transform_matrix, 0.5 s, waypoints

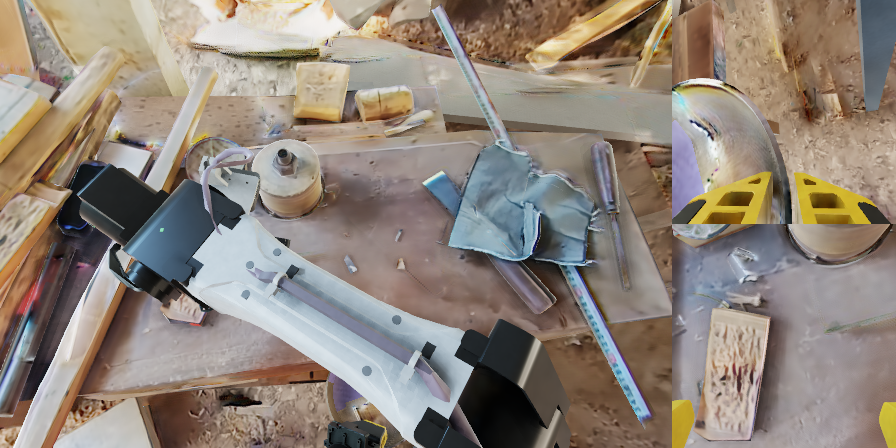R 315 138 120, 37 4 -93, -18 -98 -11, 94. L 78 -50 -48, 26 -63 -74, -92 9 -39, 9. Camera 120 10 645, 40 -2 -92, -4 -100 0
right matrix: 0.910 -0.183 0.371 0.315 -0.211 -0.977 0.036 0.138 0.356 -0.111 -0.928 0.120; gripper: 0.094
left matrix: -0.310 -0.916 0.255 0.078 -0.776 0.088 -0.625 -0.050 0.550 -0.392 -0.738 -0.048; gripper: 0.009

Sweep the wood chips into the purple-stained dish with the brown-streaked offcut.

right matrix: 0.871 -0.320 0.374 0.297 -0.353 -0.935 0.023 0.180 0.342 -0.152 -0.927 0.097
left matrix: -0.355 -0.911 0.211 0.090 -0.751 0.143 -0.645 -0.053 0.558 -0.387 -0.734 -0.048; gripper: 0.000
